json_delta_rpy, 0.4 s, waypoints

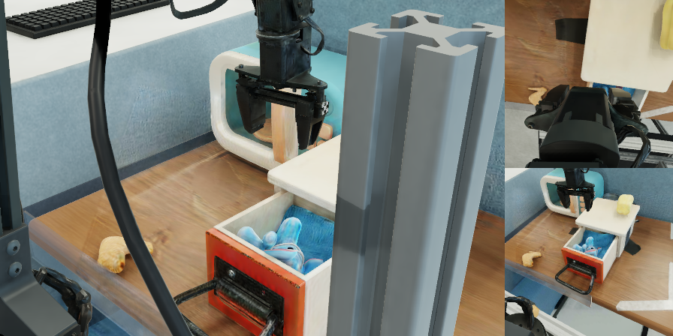R 310 66 151, -1 1 -100, 18 -98 -1, 49. Camera -95 -305 403, 62 62 -47, 71 -71 0

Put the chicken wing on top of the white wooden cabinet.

{"arm": {"position": {"x": -105.9, "y": 108.3, "z": -62.7}, "rotation": {"roll": -0.8, "pitch": -0.3, "yaw": 1.2}, "grip": 1.00}}
